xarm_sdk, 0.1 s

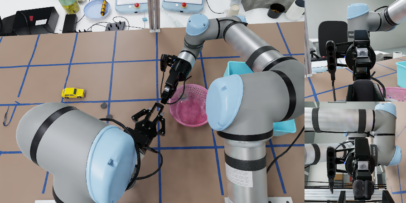R 465 -30 188, -87 50 0, -1 -1 -100, 47. L 428 -8 187, 87 -49 -1, -49 -87 0, 25. Camera 167 -10 806, 42 4 -91, -2 -100 -5
right.set_servo_cartesian([464.6, -30.0, 188.1, -89.8, 0.5, 60.3])
right.set_gripper_position(454)
left.set_servo_cartesian([428.4, -7.9, 187.1, -155.1, -89.6, -54.2])
left.set_gripper_position(243)

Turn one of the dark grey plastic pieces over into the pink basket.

right.set_servo_cartesian([461.7, -27.5, 188.1, -89.8, 0.4, 60.3])
right.set_gripper_position(457)
left.set_servo_cartesian([432.3, -9.9, 188.1, -148.9, -89.8, -60.6])
left.set_gripper_position(0)
